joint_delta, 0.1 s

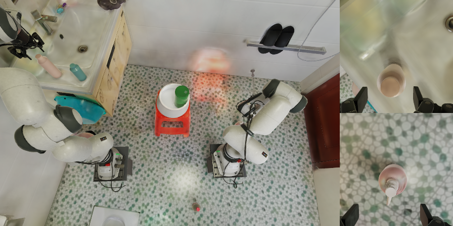R joints -42 54 2 -132 12 186 10, 319 -707 227, 0 1 -100, -90 -44 -1, 87. L joints 26 -11 0 -89 3 86 -16, 446 656 1011, 13 12 -98, 67 -74 0, 68. Camera -183 -12 1727, 37 -1 -93, -3 -100 0

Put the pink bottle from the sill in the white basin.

R500500500500500500500501 L500492502476502519501501
